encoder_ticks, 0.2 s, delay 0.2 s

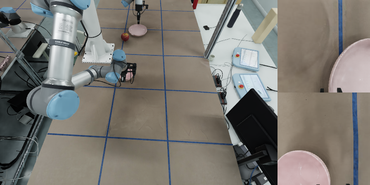R joints 26 -101 116 -50 111 76, 275 -361 74, 0 23 -97, -1 -97 -23, 45. L joints -41 -83 -96 -154 -127 -71, 345 443 48, 0 -38 -92, -1 -92 38, 25. Camera 426 -1123 1004, -3 56 -83, 100 5 0
2349,894,3371,1481,3313,2913,45,1585,1107,957,297,606,1236,25

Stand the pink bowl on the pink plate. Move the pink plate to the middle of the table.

2337,918,3334,1497,3303,2921,32,1604,1088,987,281,623,1225,25
